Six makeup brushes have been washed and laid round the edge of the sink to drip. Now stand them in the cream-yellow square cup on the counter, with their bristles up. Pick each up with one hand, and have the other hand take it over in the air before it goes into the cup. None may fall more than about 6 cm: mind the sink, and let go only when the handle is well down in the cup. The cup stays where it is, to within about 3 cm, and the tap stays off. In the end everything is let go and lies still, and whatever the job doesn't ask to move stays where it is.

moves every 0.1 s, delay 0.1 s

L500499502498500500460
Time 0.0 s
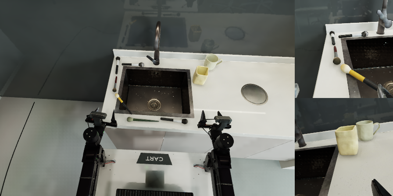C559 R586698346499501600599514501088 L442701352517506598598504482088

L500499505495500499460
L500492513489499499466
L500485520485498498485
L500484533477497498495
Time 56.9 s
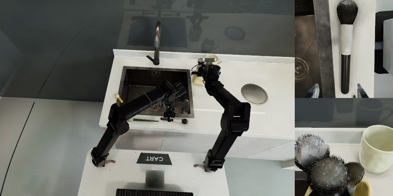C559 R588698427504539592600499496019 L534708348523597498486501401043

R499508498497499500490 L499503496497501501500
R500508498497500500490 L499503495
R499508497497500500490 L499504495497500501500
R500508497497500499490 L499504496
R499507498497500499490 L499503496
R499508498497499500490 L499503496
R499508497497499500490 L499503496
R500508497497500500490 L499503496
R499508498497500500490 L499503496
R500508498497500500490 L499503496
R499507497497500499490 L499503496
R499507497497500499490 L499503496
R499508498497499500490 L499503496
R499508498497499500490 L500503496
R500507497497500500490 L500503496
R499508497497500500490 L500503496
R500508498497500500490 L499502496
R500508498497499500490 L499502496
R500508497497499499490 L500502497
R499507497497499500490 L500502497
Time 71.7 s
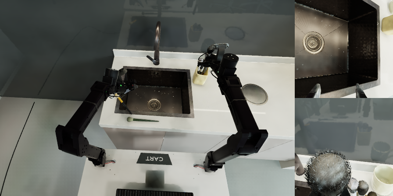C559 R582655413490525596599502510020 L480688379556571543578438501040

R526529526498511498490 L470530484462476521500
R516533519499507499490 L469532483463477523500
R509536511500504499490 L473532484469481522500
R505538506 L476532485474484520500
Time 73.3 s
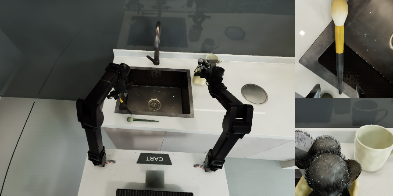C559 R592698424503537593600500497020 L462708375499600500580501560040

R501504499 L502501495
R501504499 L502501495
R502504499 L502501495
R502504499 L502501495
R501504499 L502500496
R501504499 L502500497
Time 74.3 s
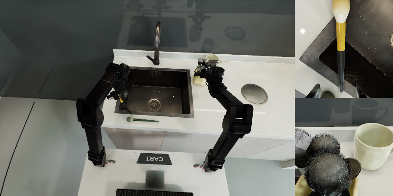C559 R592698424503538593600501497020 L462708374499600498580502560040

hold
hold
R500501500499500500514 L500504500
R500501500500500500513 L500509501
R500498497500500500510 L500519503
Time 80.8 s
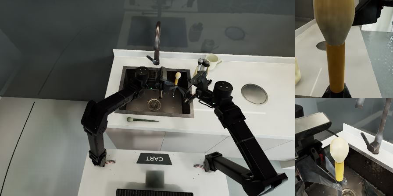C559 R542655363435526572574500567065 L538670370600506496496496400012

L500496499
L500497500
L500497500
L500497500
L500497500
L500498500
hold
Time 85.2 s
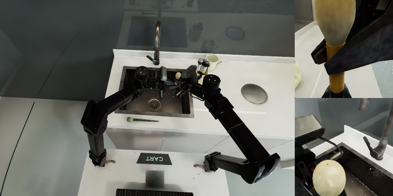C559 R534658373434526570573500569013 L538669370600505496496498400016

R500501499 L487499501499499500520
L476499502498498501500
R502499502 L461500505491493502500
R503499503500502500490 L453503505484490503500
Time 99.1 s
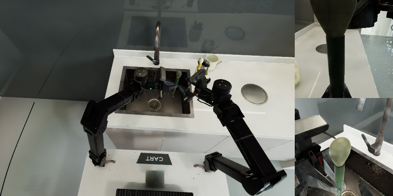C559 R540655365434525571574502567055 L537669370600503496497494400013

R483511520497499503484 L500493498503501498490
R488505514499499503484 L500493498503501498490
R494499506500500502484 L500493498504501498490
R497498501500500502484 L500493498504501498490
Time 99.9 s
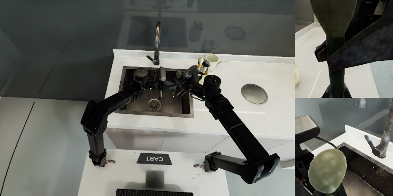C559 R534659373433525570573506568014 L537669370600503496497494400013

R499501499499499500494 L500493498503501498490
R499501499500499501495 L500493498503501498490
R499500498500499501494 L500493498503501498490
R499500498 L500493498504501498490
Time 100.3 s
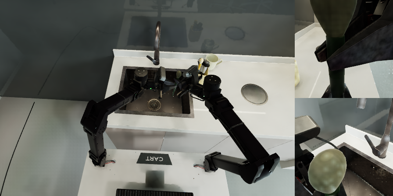C559 R534659373433525570573506568014 L537669370600503497497495400013

R499501498 L500493499503501498490
R499501498 L499493499503501498490
R499500498 L500493498503501498490
R499501498 L500493498503501498490
R499501498 L500493498503501498490
R500500498 L500493498503501498490
R499501498 L499493499503501498490
R499501498 L499493499503501498490
R499501498 L500494498503501498490
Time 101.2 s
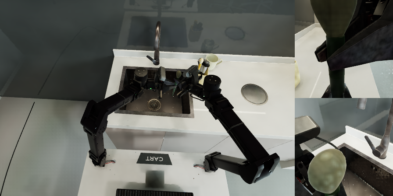C559 R534659373433525570573506568014 L537669370600502497497495400013

R499501498 L500494498503501498490
R500502498 L500494498503501498490
R500502498 L500494498502501499490
R499502498 L500495498
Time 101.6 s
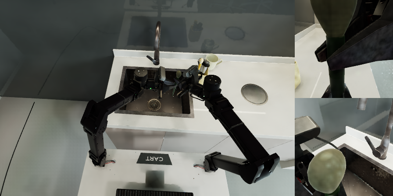C559 R534659373433524570573506568013 L537668370600502497497496400013

R499502498 L500495498
R500502498 L500495498
R500502498 L500495498
R499502498 L500495498
R499502498499499500487 L499495498502501499529
R499502498 L497495498502501499529
R499502498 L488496499502500499521
R499502498 L480496500
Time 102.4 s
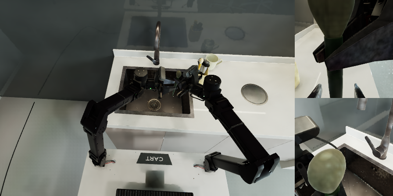C559 R534659373433524570573506568013 L536668370600502496496496400038

R500502499 L466497501502497499500
R501502500499501500490 L457497500501494499500
R509499508499504500490 L451496500502492499500
R518496517499508499490 L449497500502490499500
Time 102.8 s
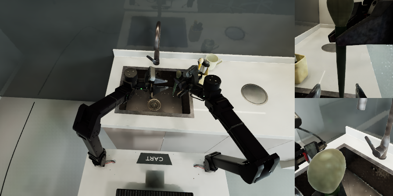C559 R534659373433524570573506568013 L523668371600501502502496400040

R531492530499515499490 L454499500501490499500
R540490538499519498490 L460499499501491500500
R548490545500522498490 L473499499501494500500
R550490547500523498490 L482500499501496500500
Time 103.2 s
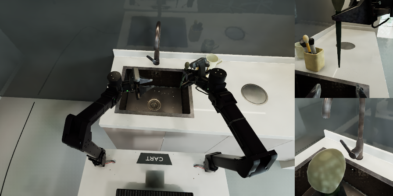C559 R547654386449525582585504552013 L505667372599501516516497401040

R551490548500524499490 L492502499
R551490547500524499490 L497500499
R550493546500523499490
R548496545500522499490
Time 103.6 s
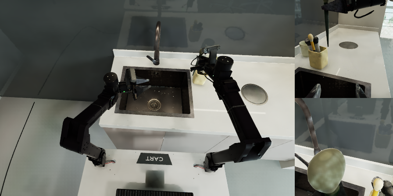C559 R567650404477524594597501523013 L502667372598501518518497402040

R540505540499519500490
R533513534500515500490
R521522524500510500490
R512527517501506501490
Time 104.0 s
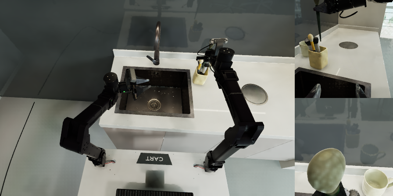C559 R582653418498526597600499502013 L502667372598501518518497402040

R504531509
R502533505
R501532503501500500490
R500531502
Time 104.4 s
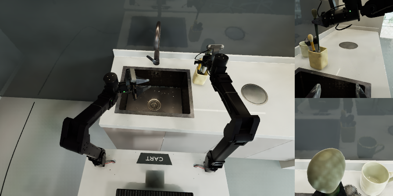C559 R584667422503526596600499497014 L502667371598501518518498402040

R500532501499500500490
R500532501498500500490
R500530501498500500490
R501529501498500500490
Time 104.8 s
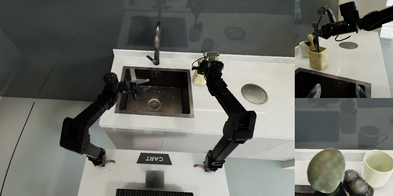C559 R584681423503529596600499497013 L502667371598501518518498402040

R501523501
R501518502499500500490
R500511501
R500507500
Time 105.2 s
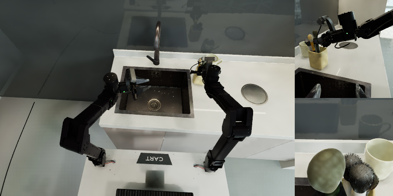C559 R585689423503531595600499497014 L502667371598501518518498402040

R500504500
hold
hold
hold
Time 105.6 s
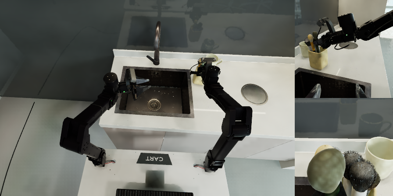C559 R585691423503531595600499497014 L502667371598501518518498402040

hold
hold
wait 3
R500499500500500500515
R500499500500500500515
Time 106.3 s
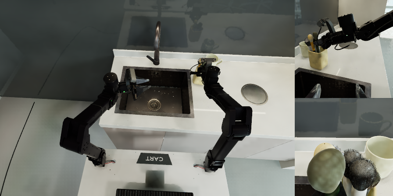C559 R585691423503531595600499497015 L502667371598501518518498402040

R500500500500500500512
hold
hold
hold
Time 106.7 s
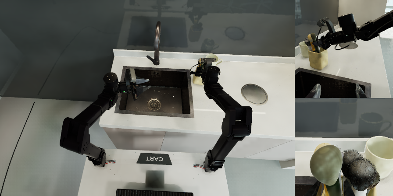C559 R585691423503531595600499497028 L502667371598501518518498402040

hold
R500498497
R500497494
R500493485
R500488478
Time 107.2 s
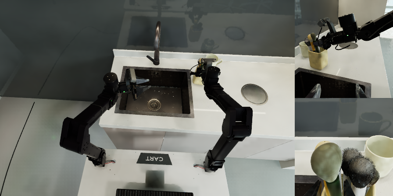C559 R585691422503531595600499497028 L502667371598501518518498402040

R500483468
R500482461
R501480456
R500481453
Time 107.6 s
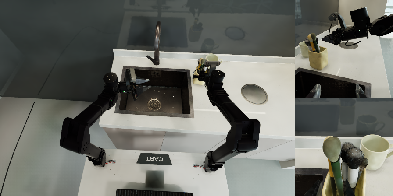C559 R585683409503530595600499497028 L502667371598501518518498402040

R500484457
R500487461
R500494473
R500498482
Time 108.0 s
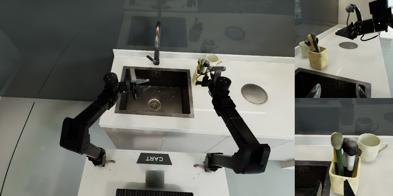C559 R584676394503529596600499498028 L502667371598501518518498402040

R500503491
R500503496
R500503499
R500502499
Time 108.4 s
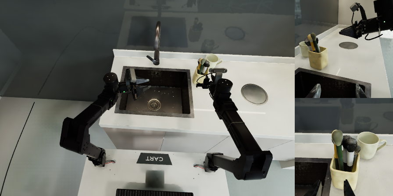C559 R584675390503530595600498497028 L502667371598501518518498402040

hold
hold
hold
hold
hold
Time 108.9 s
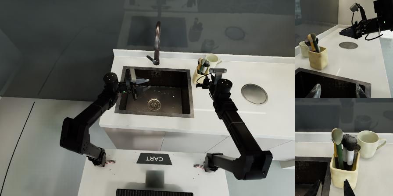C559 R584675390503530595600498497028 L502667371598501518518498402040

hold
hold
hold
hold
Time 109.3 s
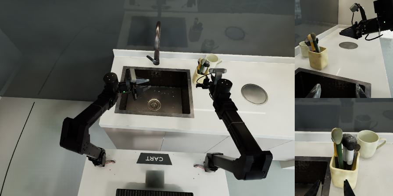C559 R584675390503531595600498497028 L502667371598501518518498402040

hold
hold
hold
hold
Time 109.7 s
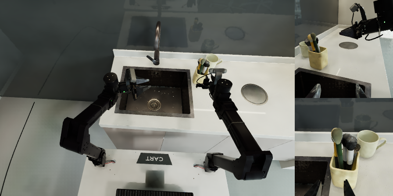C559 R584675390503531595600498497028 L502667371598501518518498402040

done
